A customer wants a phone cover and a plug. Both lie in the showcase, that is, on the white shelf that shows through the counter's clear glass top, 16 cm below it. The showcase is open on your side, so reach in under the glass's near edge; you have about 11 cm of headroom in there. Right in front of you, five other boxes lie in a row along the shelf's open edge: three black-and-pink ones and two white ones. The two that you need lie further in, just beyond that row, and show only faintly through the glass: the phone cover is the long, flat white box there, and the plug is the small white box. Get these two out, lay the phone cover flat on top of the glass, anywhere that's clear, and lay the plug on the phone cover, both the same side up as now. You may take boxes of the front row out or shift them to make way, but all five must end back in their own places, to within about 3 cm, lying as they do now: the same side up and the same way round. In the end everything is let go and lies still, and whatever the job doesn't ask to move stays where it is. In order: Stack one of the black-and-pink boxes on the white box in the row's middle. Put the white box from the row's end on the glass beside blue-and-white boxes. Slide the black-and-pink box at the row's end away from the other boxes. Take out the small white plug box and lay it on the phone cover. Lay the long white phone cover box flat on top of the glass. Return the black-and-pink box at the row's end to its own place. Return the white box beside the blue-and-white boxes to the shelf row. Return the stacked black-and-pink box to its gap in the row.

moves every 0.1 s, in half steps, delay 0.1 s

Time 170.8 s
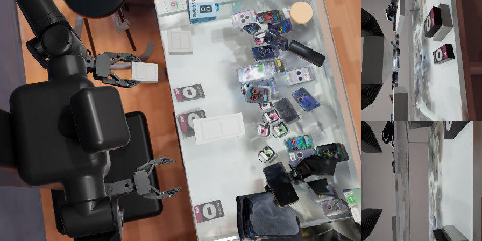C580 R498902272595517524475499597086e445845189 L465889363593537498502500600068e377806413

R495588406495498509500 L617492515502496475490
R502600415495498509500 L629502518500494473490
R508602423496498507500 L630504496502492475490
R509600425496498507500 L626500469500492479490
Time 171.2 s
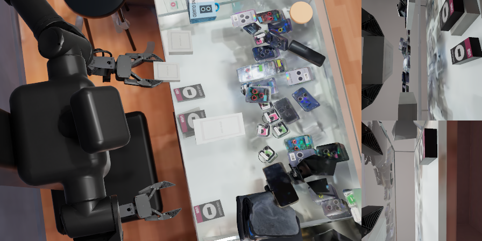C580 R499922252594524526474499596082e444844188 L489890363598522501500499600068e376823405

R525590430496498505500 L609492434498492487490
R541578433497500503500 L595492415498492493490
R543552451 L583486401497494497490
R537530470 L579488399496494499490e557586434
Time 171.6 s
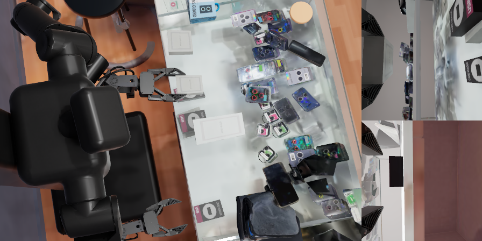C580 R505936239593528525474499596082e443849193 L505891350598518505496498600068e379842392

R521514488 L577486397496494499490e573580437
R506504496 L579486393499496497490
L576488394498494499490
L571492399496494499490e592556431
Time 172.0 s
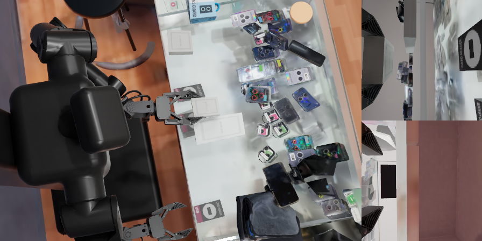C580 R508939237593527525474500596082e443851196 L519891330598520509491498600068e391857378

L559498422e590538462
L549506445501500498490
L531520474
L518532489e544506508
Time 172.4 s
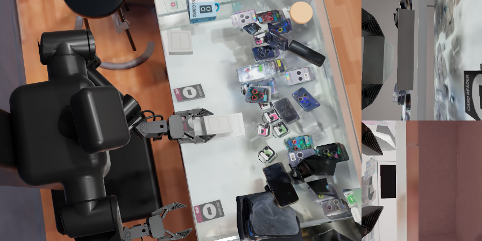C580 R508939237593527526474500596082e443851196 L529893316597520511488500599068e404864368

Re490498497 L507524498e533502521
Re490498497 L506504500
L504496499
hold
